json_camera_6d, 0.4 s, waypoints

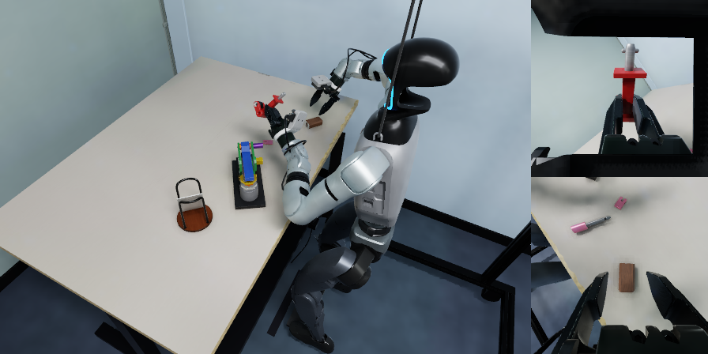R 183 -247 1284, -55 73 40, -46 -67 59, 54. L 10 -204 1057, -44 -86 27, 58 -4 82, 14. Camera 843, 1 -69 -73
{"right": {"position": [0.183, -0.247, 1.284], "rotation": [-0.696, -0.144, -0.704, -0.457, -0.667, 0.589], "gripper": 0.054}, "left": {"position": [0.010, -0.204, 1.057], "rotation": [0.689, -0.512, -0.513, 0.578, -0.039, 0.815], "gripper": 0.014}}

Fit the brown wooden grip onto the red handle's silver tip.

{"right": {"position": [0.197, -0.244, 1.306], "rotation": [-0.768, -0.098, -0.632, -0.424, -0.662, 0.618], "gripper": 0.054}, "left": {"position": [0.011, -0.205, 1.056], "rotation": [0.690, -0.509, -0.514, 0.579, -0.038, 0.814], "gripper": 0.000}}
